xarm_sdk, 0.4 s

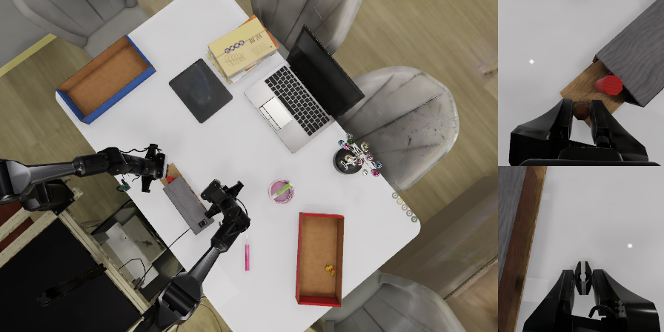R 449 -76 17, -3 50 -86, 100 7 1, 19. L 349 108 34, 28 -30 -91, -75 -66 -1, 18. Camera 533 -142 1063, 6 7 -100, 77 -64 0
right.set_servo_cartesian([449.4, -76.1, 17.0, 179.5, -30.3, 94.0])
right.set_gripper_position(182)
left.set_servo_cartesian([349.3, 107.8, 33.5, -179.3, -24.0, -48.7])
left.set_gripper_position(169)

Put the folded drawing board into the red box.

right.set_servo_cartesian([447.8, -76.6, 67.4, 179.2, -29.9, 85.8])
right.set_gripper_position(0)
left.set_servo_cartesian([349.5, 107.9, 33.5, -179.3, -24.0, -48.8])
left.set_gripper_position(32)
